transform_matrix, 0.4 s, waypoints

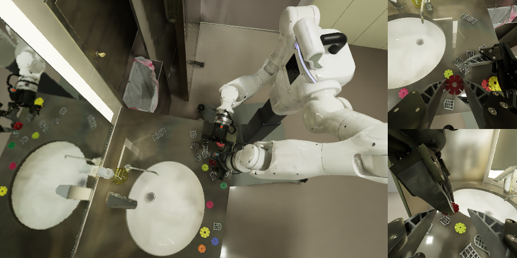R 376 261 91, 35 92 -20, 94 -35 0, 57. L 376 281 99, 39 -18 -90, -39 -92 2, 38. Camera 479 437 1071, -3 -31 -95, -100 10 0
right matrix: 0.074 0.935 0.346 0.376 0.186 -0.354 0.917 0.261 0.980 -0.003 -0.200 0.091; gripper: 0.057
left matrix: 0.838 -0.386 0.387 0.376 -0.343 -0.923 -0.178 0.281 0.426 0.016 -0.905 0.099; gripper: 0.038

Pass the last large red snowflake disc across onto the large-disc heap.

right matrix: 0.064 0.933 0.354 0.378 0.165 -0.360 0.918 0.267 0.984 0.000 -0.177 0.088; gripper: 0.058
left matrix: 0.843 -0.370 0.391 0.376 -0.328 -0.929 -0.172 0.271 0.427 0.016 -0.904 0.100; gripper: 0.033
